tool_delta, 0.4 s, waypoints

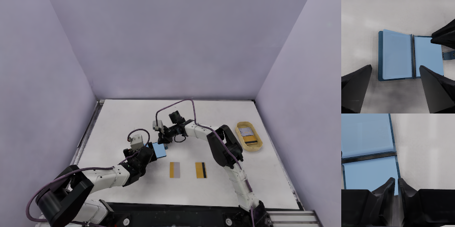R -77 836 522, -84 54 -5, -8 -3 100, 5. L -157 806 425, -13 51 85, 96 -14 23, 91. Camera 857, -1 75 66, 100 1 0

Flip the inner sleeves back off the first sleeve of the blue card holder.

R497498501501499501499 L501509500499500500499
